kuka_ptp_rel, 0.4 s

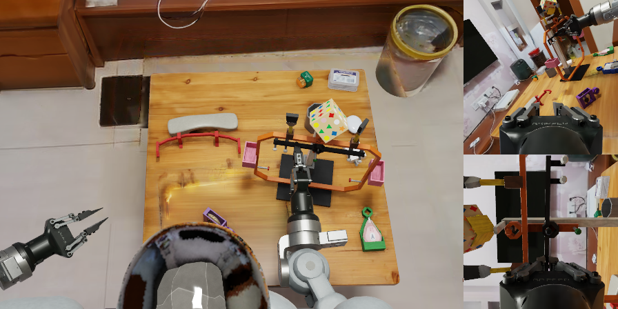R joints -93 68 10 119 100 24 -4, 468 -184 267, 100 2 0, 0 0 -100, 7. L joints 32 15 68 -116 -16 -43 -12, 307 261 243, 61 -73 -30, -76 -44 -47, 23. Camera -64 -32 1318, 44 0 -90, 0 -100 0

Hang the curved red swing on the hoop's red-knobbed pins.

R: PTP_REL {A1 -0.39, A2 0.03, A3 0.00, A4 0.18, A5 -0.11, A6 0.03, A7 -0.16}
R: GRIP(22.3)
L: GRIP(24.1)
